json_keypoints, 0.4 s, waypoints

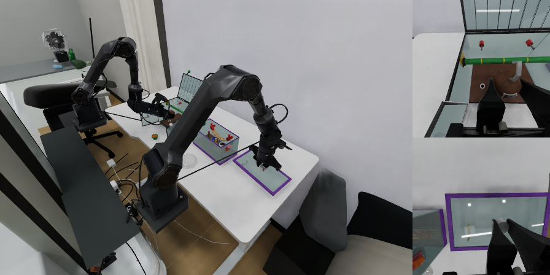R 415 -381 61, 22 7 -97, -8 -99 -9, 22. L 354 196 90, 82 1 -57, 1 -100 -1, 48. Camera -149 -625 653, 55 57 -61, 72 -69 0
{"right": {"points": [389.2, -389.6, 178.0, 417.2, -360.5, 63.1, 413.8, -402.0, 59.3]}, "left": {"points": [255.5, 195.5, 158.2, 354.2, 162.2, 89.4, 353.8, 230.6, 89.8]}}

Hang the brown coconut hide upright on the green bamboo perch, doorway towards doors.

{"right": {"points": [391.1, -388.8, 149.9, 420.1, -371.6, 34.3, 418.7, -391.5, 32.7]}, "left": {"points": [258.6, 194.5, 151.8, 357.1, 166.0, 83.1, 357.0, 224.1, 83.4]}}
